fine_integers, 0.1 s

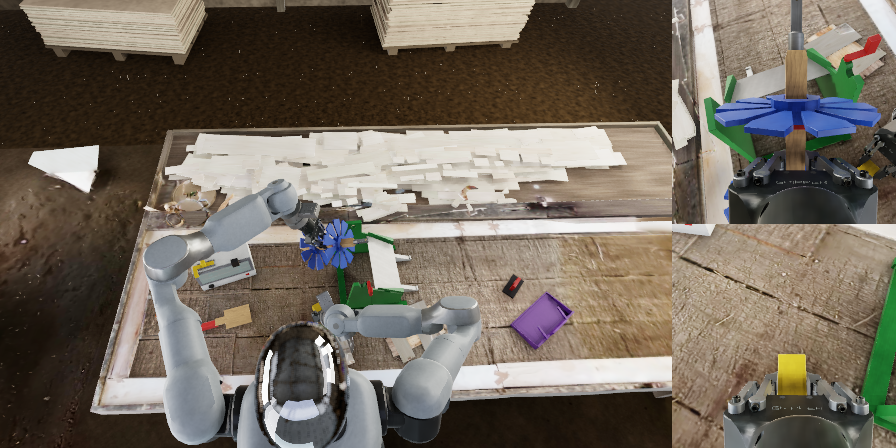R 409 -11 18, 45 22 -87, 45 -89 1, 32. L 552 -48 262, -3 -47 -88, -96 25 -10, 22. Camera -109 -34 1412, 54 -3 -84, -4 -100 2
40933,-1096,1832,-28486,-6859,-7614,3186,55152,-4835,26172,16715,-22195,5257,2196

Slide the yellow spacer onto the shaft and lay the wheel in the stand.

40788,-1285,4090,-28522,-6859,-7615,0,55149,-4836,26166,16726,-22190,5271,0
